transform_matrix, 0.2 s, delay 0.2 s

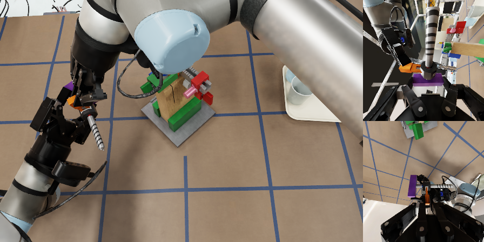R 436 196 349, -24 52 -82, -91 -42 0, 14. L 476 217 292, 85 -47 25, 12 -28 -95, 81. Camera 170 -22 809, 41 3 -91, -2 -100 -4
right matrix: 0.346 -0.907 -0.239 0.436 -0.747 -0.420 0.515 0.196 -0.568 0.000 -0.823 0.349; gripper: 0.014
left matrix: -0.521 0.120 0.845 0.476 -0.834 -0.280 -0.475 0.217 0.180 -0.952 0.246 0.292; gripper: 0.081

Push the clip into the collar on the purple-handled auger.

right matrix: 0.347 -0.908 -0.237 0.437 -0.747 -0.420 0.515 0.195 -0.567 -0.001 -0.824 0.344; gripper: 0.000
left matrix: -0.521 0.120 0.845 0.476 -0.835 -0.280 -0.474 0.217 0.180 -0.952 0.246 0.292; gripper: 0.041
